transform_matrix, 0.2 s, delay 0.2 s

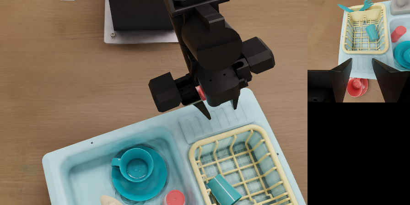R 311 122 164, 47 32 -83, 32 -93 -17, 40. Camera 539 11 787, -36 1 -93, 2 100 0
matrix: 0.822 0.323 0.468 0.311 0.185 -0.930 0.316 0.122 0.538 -0.174 -0.825 0.164; gripper: 0.040

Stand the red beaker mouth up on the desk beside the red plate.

matrix: 0.650 0.408 0.641 0.412 0.234 -0.910 0.342 0.077 0.723 -0.072 -0.687 0.146; gripper: 0.041
